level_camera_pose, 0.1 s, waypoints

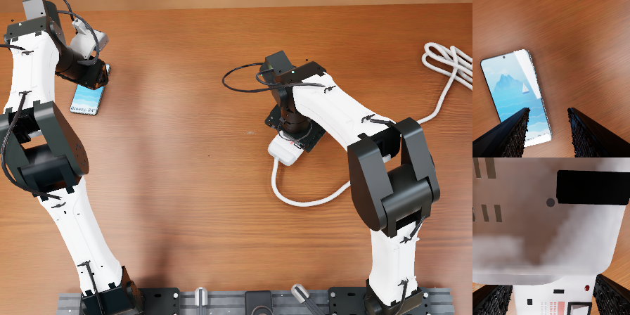R 119 831 346, 11 99 3, 77 -7 -63, 69. L -346 804 488, 15 96 25, 91 -4 -40, 36. Camera 873, -2 94 33, 100 2 0
R530708337511599503577493437069 L413701372515596525591496460036

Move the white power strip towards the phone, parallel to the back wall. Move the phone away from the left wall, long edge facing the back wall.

R523705339511599508574497433028 L410700374511596526595497469048
